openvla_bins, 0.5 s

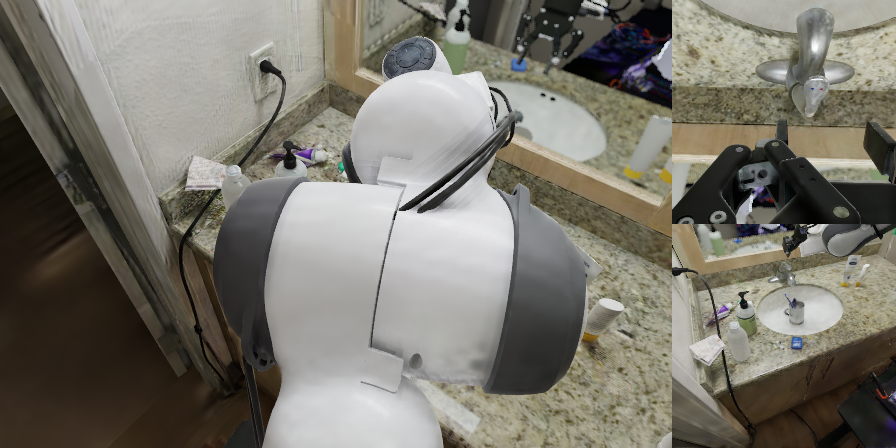R 217 -138 920, 36 20 91, -78 -47 41, 60. Camera 813, -1 -65 -76

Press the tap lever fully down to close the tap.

128 128 129 128 128 128 172
